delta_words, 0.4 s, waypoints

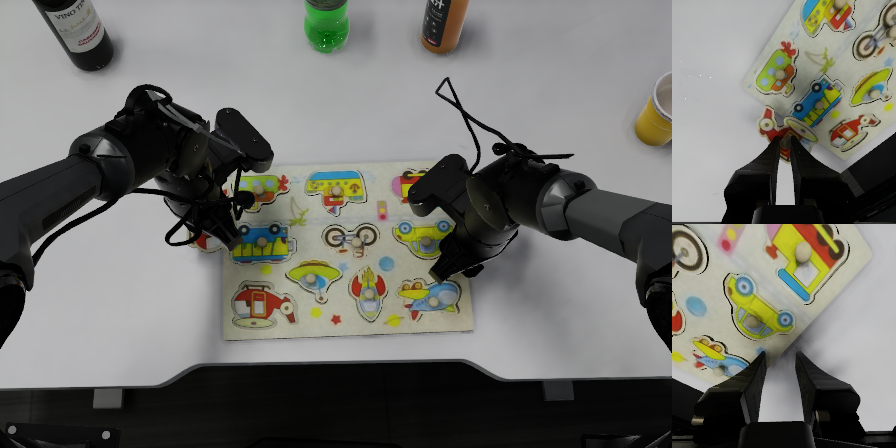R 162 835 250, 0 100 1, 74 0 67, 34. L -154 793 279, 0 100 -2, 65 -2 -76, 12. Camera 853, 0 95 32, 100 0 0

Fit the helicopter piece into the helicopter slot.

R right 3 down 11 near 7 tipnear 2 tipright 1 open 1 L right 46 up 6 near 52 tipaway 1 cw 58 close 12
